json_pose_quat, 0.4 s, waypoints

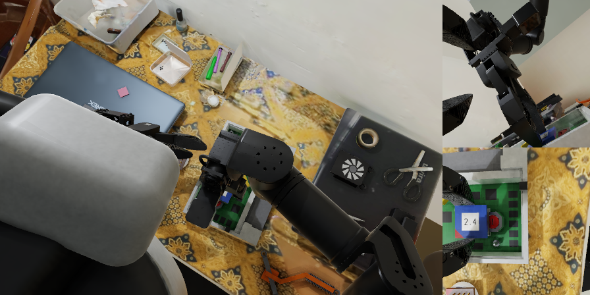R 285 -30 34, -1 0 -100, -21 98 1, 51. L 293 43 173, 30 -92 25, 61 -1 -79, 67. Camera 110 -155 977, 26 19 -95, 60 -80 0
{"right": {"position": [0.285, -0.030, 0.034], "rotation": [0.005, 0.105, -0.994, -0.002], "gripper": 0.051}, "left": {"position": [0.293, 0.043, 0.173], "rotation": [0.355, 0.093, 0.605, -0.706], "gripper": 0.067}}

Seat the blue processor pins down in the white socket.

{"right": {"position": [0.284, -0.029, 0.030], "rotation": [0.011, 0.110, -0.994, -0.003], "gripper": 0.038}, "left": {"gripper": 0.068}}
